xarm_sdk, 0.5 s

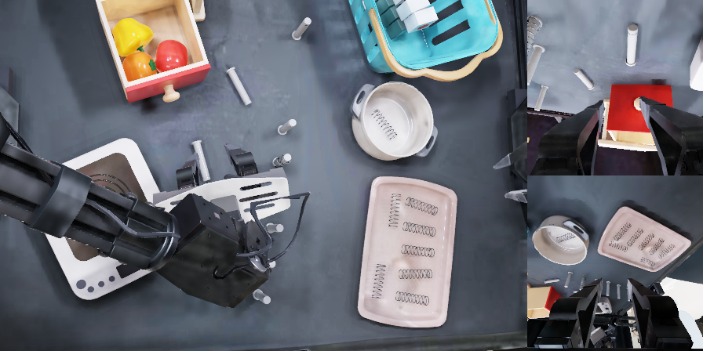R -71 -239 175, -14 45 -88, -96 -29 0, 32. L -30 124 86, 60 -2 -80, -18 97 -16, 34. Camera -120 202 715, 10 -22 -97, -3 -97 22
right.set_servo_cartesian([-71.3, -239.1, 175.4, 179.8, 27.9, -73.1])
right.set_gripper_position(452)
left.set_servo_cartesian([-30.5, 123.9, 85.8, -168.8, 35.1, -162.8])
left.set_gripper_position(479)

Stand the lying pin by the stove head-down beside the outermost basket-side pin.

right.set_servo_cartesian([-71.2, -239.1, 175.3, 179.8, 27.9, -73.1])
left.set_servo_cartesian([-44.3, 127.3, 62.7, -178.4, 36.5, -175.0])
left.set_gripper_position(481)
